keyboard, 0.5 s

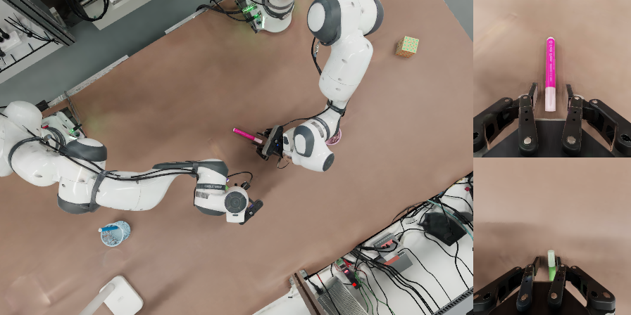R -7 1371 -95, -1 100 1, -70 0 -71, 41. L 86 1361 136, -64 71 30, 42 -1 91, 40. Camera 1382, 0 100 4, 100 0 0

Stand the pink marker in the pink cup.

R> r6 s2 x41 L> r1 x40
